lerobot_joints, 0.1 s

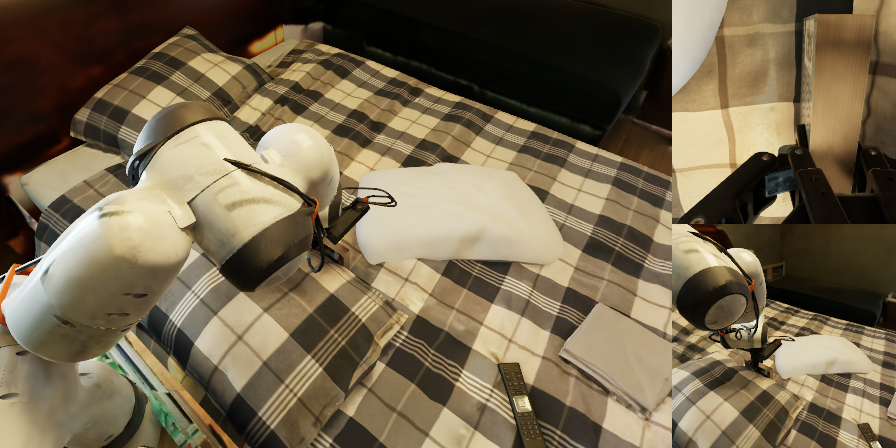R joints -32 48 35 -115 -52 149 -53, 581 65 362, 5 0 -100, -100 -5 -5, 28. Camera 117 -393 1230, 48 42 -77, 66 -75 0
{"j1.pos": -31.6, "j2.pos": 47.6, "j3.pos": 35.2, "j4.pos": -115.1, "j5.pos": -51.6, "j6.pos": 148.6, "j7.pos": -53.3, "grip.pos": 32}

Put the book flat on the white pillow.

{"j1.pos": -33.3, "j2.pos": 45.9, "j3.pos": 37.2, "j4.pos": -116.2, "j5.pos": -49.8, "j6.pos": 147.7, "j7.pos": -54.6, "grip.pos": 0}
